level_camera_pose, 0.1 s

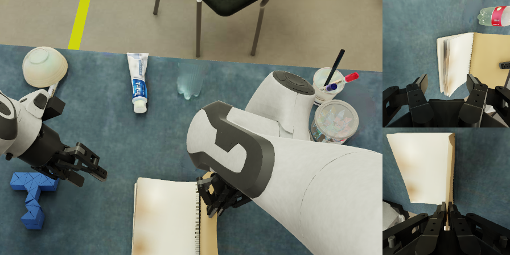R 47 871 216, -32 87 -37, 94 34 -2, 3. L -202 858 276, 58 78 -23, 80 -61 -2, 60. Camera 1008, 0 91 41, 100 0 0
R512718304468587463594534498003 L449714319558578477580439498060

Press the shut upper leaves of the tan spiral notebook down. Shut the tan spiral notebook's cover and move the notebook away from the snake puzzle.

R512718304468587463594534498000 L449714319558578477580440498060
